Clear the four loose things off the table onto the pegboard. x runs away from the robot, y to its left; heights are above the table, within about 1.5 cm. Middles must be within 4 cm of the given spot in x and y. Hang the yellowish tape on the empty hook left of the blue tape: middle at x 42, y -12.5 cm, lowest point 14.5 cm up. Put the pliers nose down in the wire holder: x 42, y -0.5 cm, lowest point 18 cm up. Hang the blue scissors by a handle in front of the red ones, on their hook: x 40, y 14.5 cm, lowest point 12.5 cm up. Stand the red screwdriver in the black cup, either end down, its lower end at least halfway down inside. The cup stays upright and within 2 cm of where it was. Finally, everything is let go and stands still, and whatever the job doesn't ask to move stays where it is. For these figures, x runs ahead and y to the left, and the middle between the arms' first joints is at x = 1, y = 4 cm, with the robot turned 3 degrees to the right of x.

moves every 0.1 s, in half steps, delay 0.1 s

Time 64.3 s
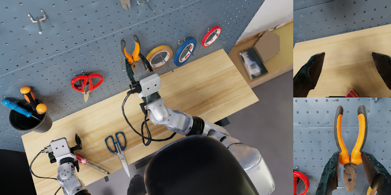C570 R491616326459477588591495541040e551645272 L421696281466551579594514532082e466647216

R478486507503496508490
R481482506505496508490
R480480503506496507490
R480480503506496507490
R480482501504496506490
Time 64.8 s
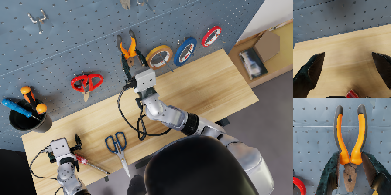C570 R488617329459476588591495541040e548644273 L421696281466551579594514532082e466647216

R486482497504496506490
R488480493504494506490
R489478489503494508490
R489478489503494508490
R491480490503496508490
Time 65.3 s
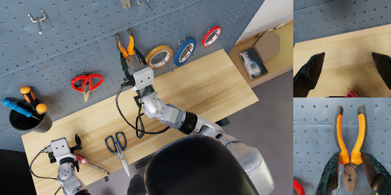C570 R487617331459476588591495541040e547643274 L421696281466551579594514532082e466647216

R489480489504494506490
R491484490504496506490
R494488493
R497494497
hold
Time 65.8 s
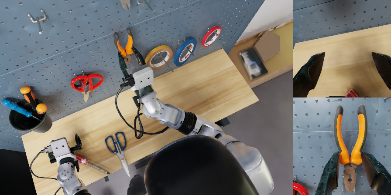C570 R486615330458474587591497542040e546643274 L421696281466551579594514532082e466647216

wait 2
R493516512500498500490
R487534527499496502490
R491554522
R499562513
R504560501
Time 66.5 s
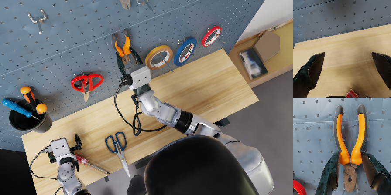C570 R484620332457473586590498544040e544643274 L421696281466551579594514532082e466647216

R501556496
R501548496
R501530496
R501526496
R501524496
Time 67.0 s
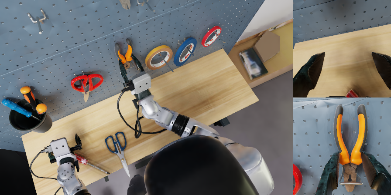C570 R485629332457473586590498544040e543645271 L421696281466551579594514532082e466647216

R501528498
R501526498
R501524498
R501524496
R501524496
